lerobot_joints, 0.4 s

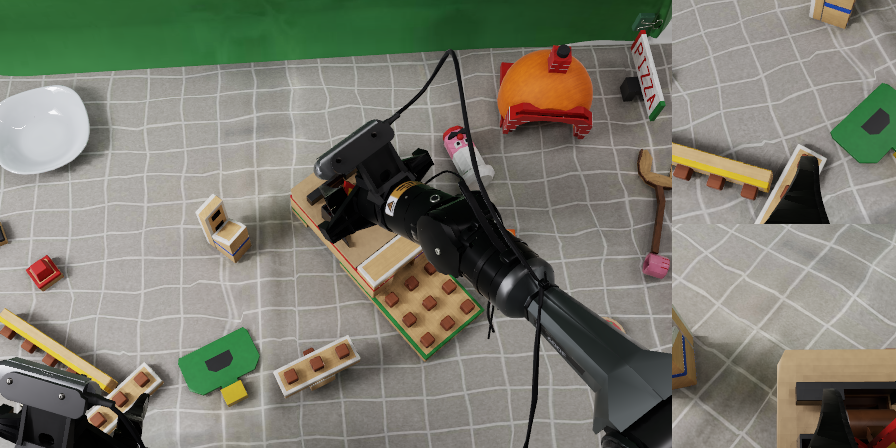R joints 30 118 -89 12 18 -16, 485 2 107, 59 42 -69, 58 -81 1, 46. L joints 2 48 -33 -25 39 36, 242 249 169, 65 -24 -72, -34 -94 0, 57. Camera 94 41 929, 38 -3 -92, -7 -100 0
{"right_j1.pos": 29.5, "right_j2.pos": 118.0, "right_j3.pos": -89.2, "right_j4.pos": 12.4, "right_j5.pos": 18.4, "right_j6.pos": -16.0, "right_grip.pos": 46, "left_j1.pos": 1.9, "left_j2.pos": 48.3, "left_j3.pos": -33.2, "left_j4.pos": -25.2, "left_j5.pos": 38.8, "left_j6.pos": 36.3, "left_grip.pos": 58}

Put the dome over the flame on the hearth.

{"right_j1.pos": 28.3, "right_j2.pos": 112.1, "right_j3.pos": -82.8, "right_j4.pos": 14.0, "right_j5.pos": 16.4, "right_j6.pos": -17.1, "right_grip.pos": 45, "left_j1.pos": 1.9, "left_j2.pos": 48.3, "left_j3.pos": -33.2, "left_j4.pos": -25.2, "left_j5.pos": 38.8, "left_j6.pos": 36.3, "left_grip.pos": 58}
